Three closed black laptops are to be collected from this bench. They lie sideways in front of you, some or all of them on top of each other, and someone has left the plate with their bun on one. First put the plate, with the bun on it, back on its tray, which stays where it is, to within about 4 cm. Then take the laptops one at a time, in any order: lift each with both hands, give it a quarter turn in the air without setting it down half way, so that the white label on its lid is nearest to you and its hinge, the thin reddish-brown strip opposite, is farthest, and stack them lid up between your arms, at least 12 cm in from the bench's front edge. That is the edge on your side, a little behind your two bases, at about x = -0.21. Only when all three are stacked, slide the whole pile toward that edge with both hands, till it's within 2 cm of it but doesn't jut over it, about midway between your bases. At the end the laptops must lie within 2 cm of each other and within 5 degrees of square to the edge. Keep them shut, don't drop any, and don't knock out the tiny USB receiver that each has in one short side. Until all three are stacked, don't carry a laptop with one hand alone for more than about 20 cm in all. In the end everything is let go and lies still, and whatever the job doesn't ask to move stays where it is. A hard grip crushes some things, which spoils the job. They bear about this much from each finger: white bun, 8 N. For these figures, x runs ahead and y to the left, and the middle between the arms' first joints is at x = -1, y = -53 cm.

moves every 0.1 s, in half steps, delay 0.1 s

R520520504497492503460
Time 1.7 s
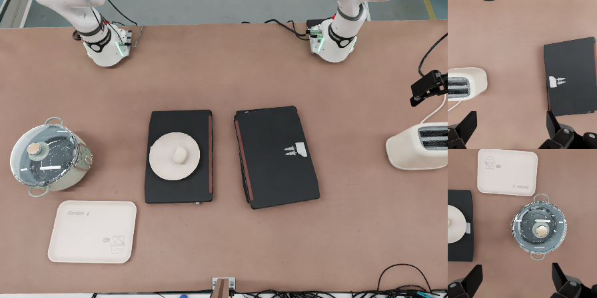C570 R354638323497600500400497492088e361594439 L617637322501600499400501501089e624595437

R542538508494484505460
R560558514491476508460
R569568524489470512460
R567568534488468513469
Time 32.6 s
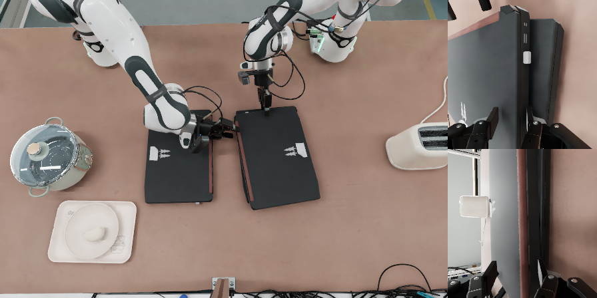C570 R511747352589545500455589493057e404627407 L542752375511570429489572569041e598606423

R501500501 L497502497500500500460
R503502500 L497498497500500500460
L499490493497500500469
R503502500 L499484493497500500469
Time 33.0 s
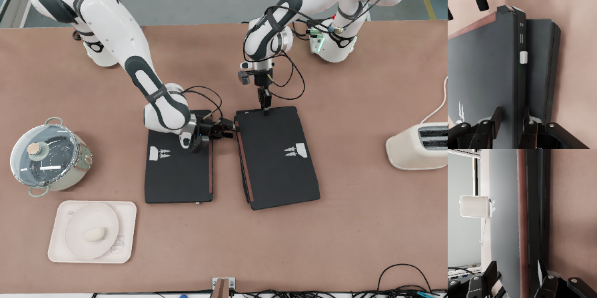C570 R511748353589545501455589493057e404627407 L542753376510570430489571569032e598606422

R503502500 L499480493497500500469
R504504502 L499474493
R504504502 L499468493
R503502500 L499462493
R503502500 L499458493
L499454493
L499450493
L499450493
L499450493
L499450493
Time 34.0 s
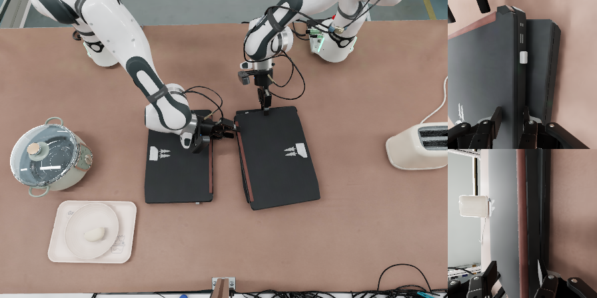C570 R512748353589545501455589493057e404628406 L542753376510571430489571570032e599606423

L499450493
L499452493
L499456493494500500490
L499460493492500499490
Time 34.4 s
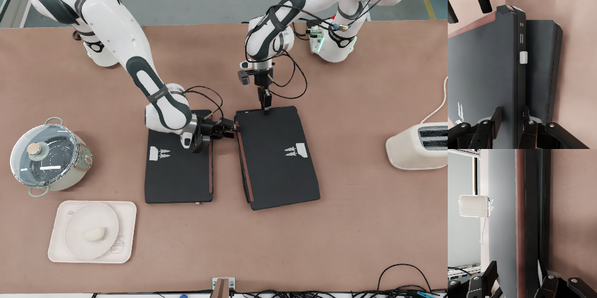C570 R512748353589545501455589493057e404628406 L542751376511572432489569571032e600604424

L499466493490502501490
L499474493490502501490
L499482493493500501490
L498490491
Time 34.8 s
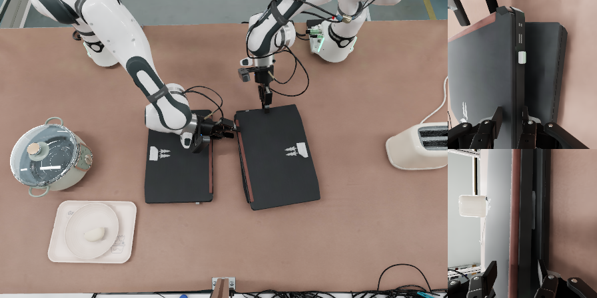C570 R512748353589545501455589493057e404628406 L542747376511571430489571570030e601602427

L496496493
L496500493
L496500493
L496500493
L496500493
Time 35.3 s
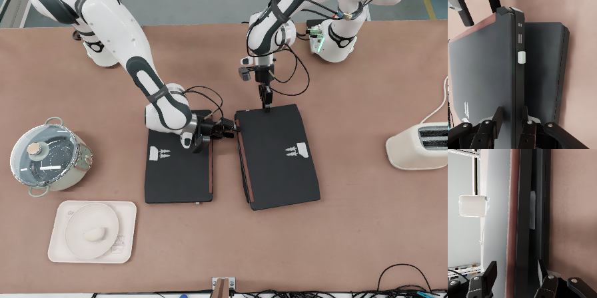C570 R512748353589545501455589493057e404628406 L542746376511570429489571569029e601602428

L496500493
L495502494
L496504496
L497504497
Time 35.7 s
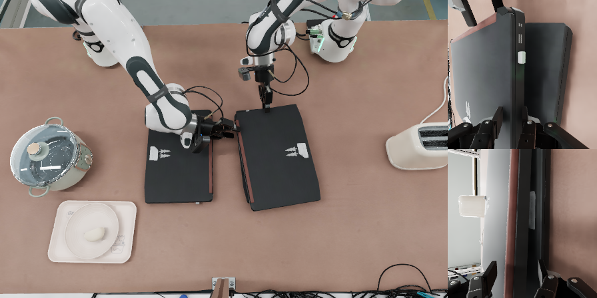C570 R512748353589545501455589493057e404628406 L542746375511569429489572568029e601602428

L499506499
L499506499
L499506501
R506502500 L499508501
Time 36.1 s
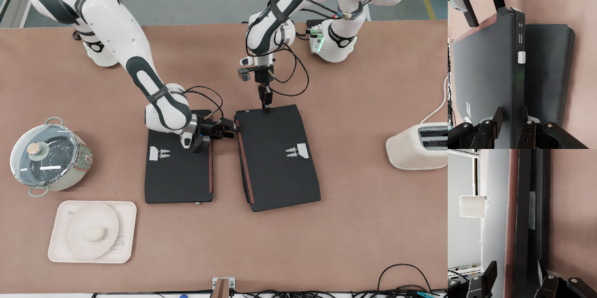C570 R512748353589545500455589493057e405628406 L542746375511569428488572568029e601602428

R508504501 L499508501
R520504501 L499508501
R527502500 L499508501
R533502501 L499508501
R535502501 L499508501
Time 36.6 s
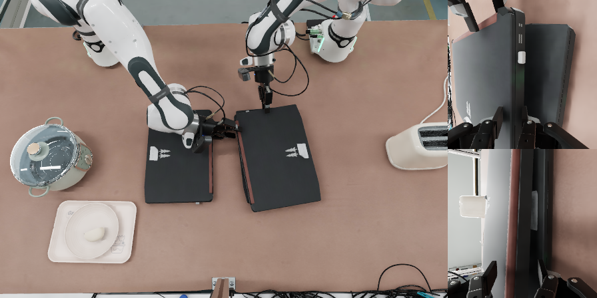C570 R515748353590544500456589493057e405629406 L542746375511569428488572568029e601602428

R534504499 L499506501
R531506499 L499506501
R523504499 L499506501
R520504498 L499504501
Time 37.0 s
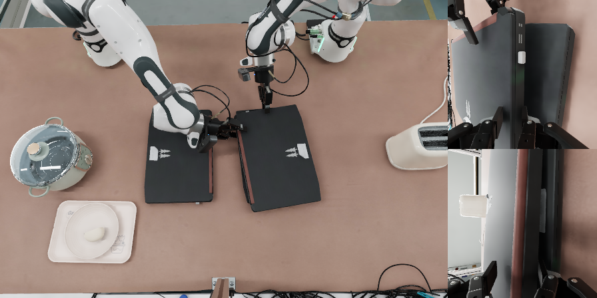C570 R519748353590545500456589492057e407631406 L542746375511569429488572568029e601602428

R518502500
R516502500
R516502500
R516502500
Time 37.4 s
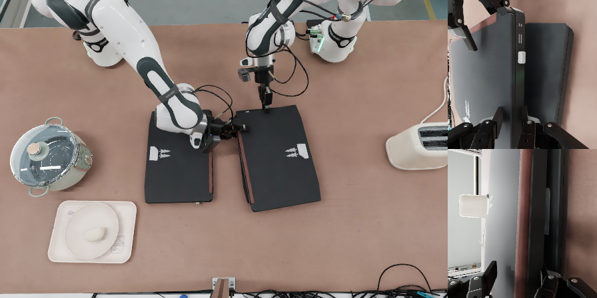C570 R521749353590545500456589492057e408632406 L542747375511569429489572568029e601602428

R513500499
R510498499
R507500502501500501460
R506502500501500501460
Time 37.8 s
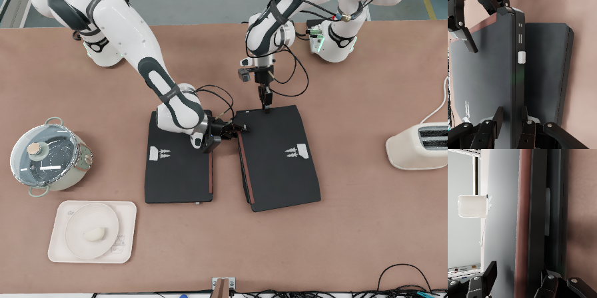C570 R521749353589545500455589493056e409632406 L542747375511569429489572568029e601602428

R504502502500500500460
R510494505500498497460 L496500504
R510494505500498497460 L496500504
R510494505500498497460 L496500504
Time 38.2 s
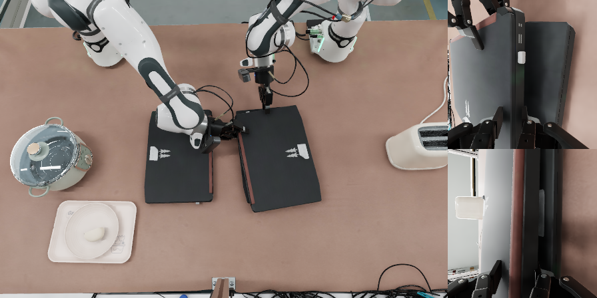C570 R521750352589546499454588493045e409633406 L542747375511569429488572568028e601602427

R510494505 L496500504
R510494505 L496500504
R510494505 L496500504
R510494505 L496500504
R510494505 L496500504
R510494505 L496500504
R510494505 L496500504
R510494505 L496500504
R510494505 L496500504
R510494505 L496500504
R510494505 L496500504
R510480502 L496500504
R510466499500498494490 L496500504
R514450498501498492490 L496502504
R516432497501498489490 L496504504
R519418497503498482490 L495502507501502501526
R519404497502498475490 L495500510501502501526
R519396497503496468490 L495490515500502500526
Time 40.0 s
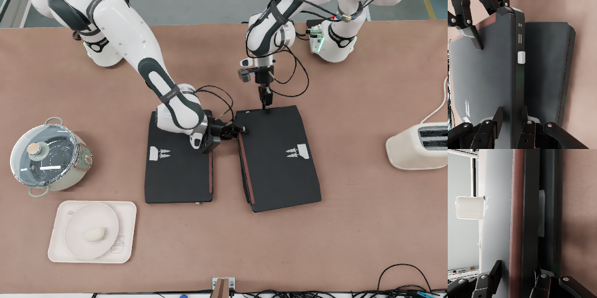C570 R521750352589545500455589493043e409633406 L542746375511569429488572568032e601602428

R517392498504496462460 L500482521501500499520
R506406498502498460463 L530464519502496496517
R499422499501498462466 L554446513503492492510
R493436498502500469468 L566426508505492490510
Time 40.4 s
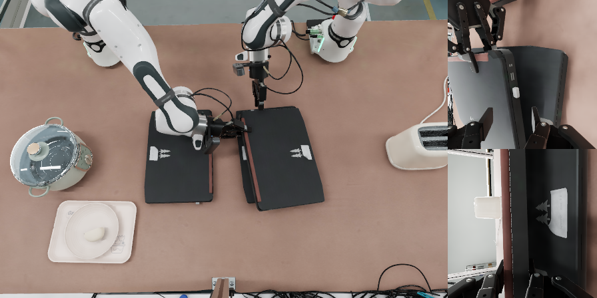C570 R524743352594533502467594497031e407633404 L534742377505569428488572568059e601601431

R492446499503500476470 L572412506505494490500
R492448499504502480471 L575406503502494490500
R493446498508502482471 L554414492503496492500
R493444498513504481490 L531424483505498493500
